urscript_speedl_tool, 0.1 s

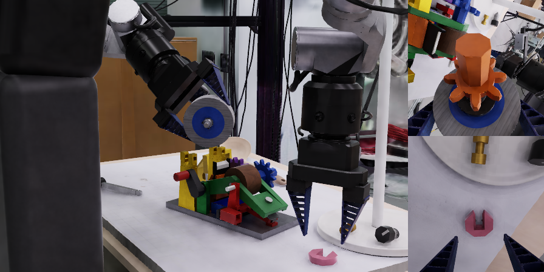R 188 339 873, 0 100 0, 84 0 -55, 61. L 10 195 1057, 60 56 -57, 65 -76 -7, 90. Camera 385, 0 21 98, 100 0 0

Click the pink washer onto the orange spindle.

speedl(in_tool([-0.014, -0.003, 0.037, 0.00, 0.00, 0.00]), a=5) # right
rq_move(106) # right
speedl(in_tool([0.000, 0.000, 0.000, 0.00, 0.00, 0.00]), a=5) # left
rq_move(132) # left
